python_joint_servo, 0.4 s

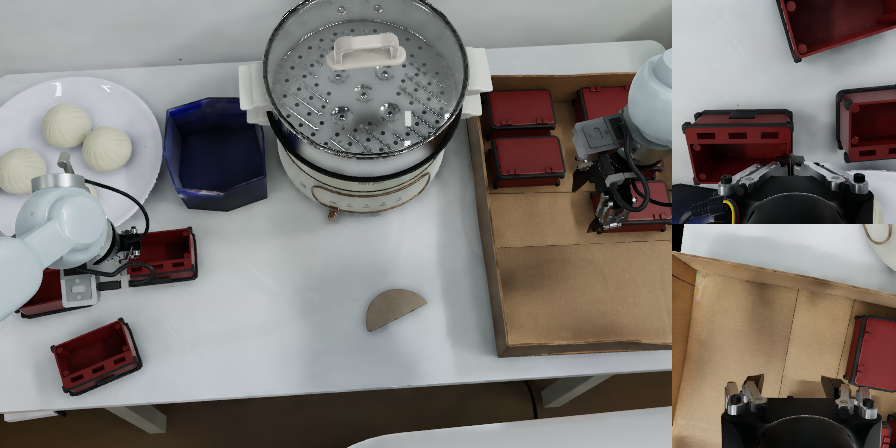R joints 19 31 -68 80 4 -14 -71, 494 -370 129, -1 3 -100, 99 11 0, 67. L joints -6 -35 67 -89 57 -33 45, 515 306 43, 27 1 -96, -5 100 0, 3. Camera 91 18 1094, 39 -3 -92, -8 -100 0
right.servo_j([0.331, 0.538, -1.190, 1.396, 0.066, -0.246, -1.234])
right.gripper.move(0.067)
left.servo_j([-0.098, -0.603, 1.163, -1.546, 0.995, -0.572, 0.781])
left.gripper.move(0.003)

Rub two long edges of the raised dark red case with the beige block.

right.servo_j([0.304, 0.600, -1.171, 1.582, 0.122, -0.317, -1.208])
right.gripper.move(0.063)
left.servo_j([-0.203, -0.625, 1.091, -1.599, 0.506, -0.582, 1.088])
left.gripper.move(0.000)
